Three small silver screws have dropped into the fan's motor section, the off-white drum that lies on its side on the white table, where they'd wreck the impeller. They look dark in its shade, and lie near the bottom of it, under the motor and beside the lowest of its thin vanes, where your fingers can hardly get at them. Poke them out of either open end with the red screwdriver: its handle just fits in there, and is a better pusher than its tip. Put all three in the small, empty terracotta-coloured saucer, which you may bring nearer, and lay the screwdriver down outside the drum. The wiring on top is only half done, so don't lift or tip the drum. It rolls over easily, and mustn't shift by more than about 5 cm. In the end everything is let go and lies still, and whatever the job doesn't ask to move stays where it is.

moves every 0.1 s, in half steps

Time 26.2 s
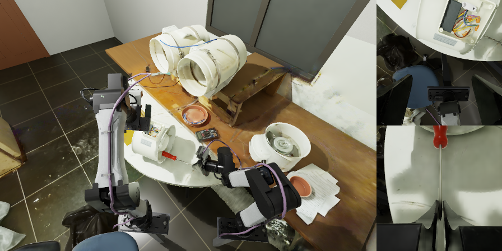C552 R513708345416539537541503591006 L454643351504589546600499493087

R454464555515506505495
R455466557515506505495
R452466555515506505495
R452464555515506505495
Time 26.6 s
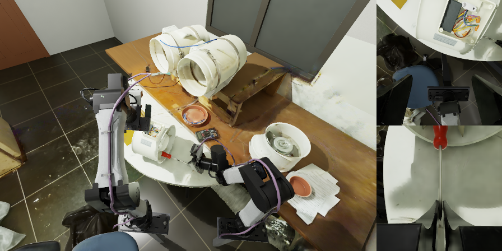C552 R506707348415539537541503591006 L454643351504589546600499493087

R452464555515508505495
R452466555513508505495
R452466555514508507495
R452466555514508507495
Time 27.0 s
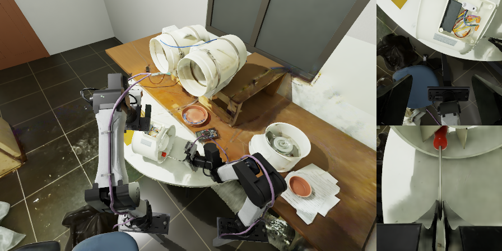C552 R499707351415538537541503591006 L454643351504589546600499493087

R452466555514508507495
R450466554514508507495
R450466554514506507495
R450464554516506509495
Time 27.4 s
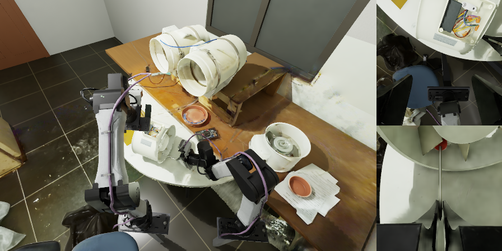C552 R492707353415538537541503591006 L454643351504589546600499493087

R450464556516506509495
R449464556516508509495
R449464556514508509495
R450464554514508509495
